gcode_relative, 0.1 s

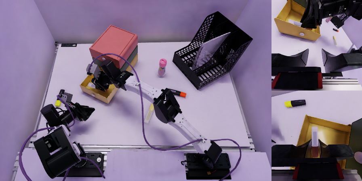R 396 262 58, 21 81 -55, 97 -24 1, 25. L 246 281 84, 77 -60 -21, -44 -74 50, 50. Camera -171 25 972, 50 2 -86, 1 -100 -1

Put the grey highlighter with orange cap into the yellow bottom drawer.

T1 G91 G1 X0.0 Y0.0 Z0.0 A0.0 B0.0 C0.0 S0.0
T2 G91 G1 X0.0 Y0.0 Z0.0 A0.0 B0.0 C0.0 S50.3
